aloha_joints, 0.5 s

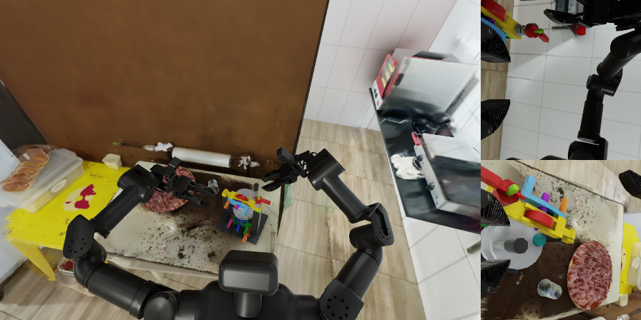R joints -89 -45 62 -93 -41 52 69, 521 -79 360, 4 70 -71, 100 -6 -1, 39. L joints 71 109 79 -99 81 13 -79, 389 154 410, -27 -92 -27, -96 24 15, 44. Camera -121 26 1207, 68 1 -73, 4 -100 2
[1.237, 1.903, 1.380, -1.733, 1.411, 0.235, -1.382, 0.42, -1.561, -0.781, 1.086, -1.631, -0.724, 0.911, 1.211, 0.37]

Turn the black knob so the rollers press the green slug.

[1.237, 1.903, 1.380, -1.732, 1.411, 0.235, -1.382, 0.43, -1.552, -0.968, 1.060, -1.724, -0.743, 0.864, 1.294, 0.37]
